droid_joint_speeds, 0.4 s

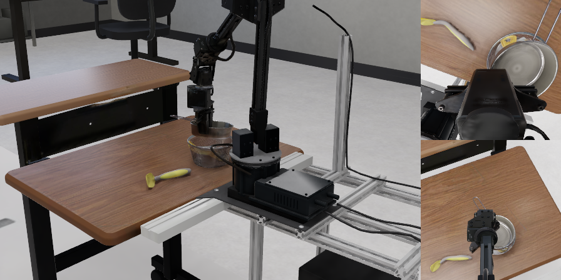R joints -22 -6 42 3 56 -45, 206 -74 100, -4 4 -100, 36 -93 -5, 6. Camera -619 798 524, 64 -69 -35, -73 -68 0

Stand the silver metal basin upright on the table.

[0.01, -0.10, -0.10, -0.01, 0.20, 0.02, 1.00]
